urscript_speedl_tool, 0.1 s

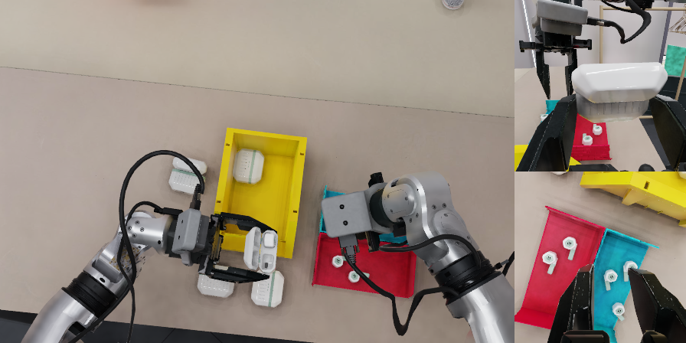R 127 893 198, -33 94 5, -19 -12 97, 24. L 9 847 146, 98 -12 -17, -17 -1 -98, 53. Camera 1005, 0 96 29, 100 0 0

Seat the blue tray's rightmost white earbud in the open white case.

speedl(in_tool([-0.097, 0.020, 0.064, 0.15, -0.68, -0.18]), a=5) # right
rq_move(181) # right
speedl(in_tool([0.000, 0.000, 0.000, 0.00, 0.00, 0.00]), a=5) # left
rq_move(111) # left
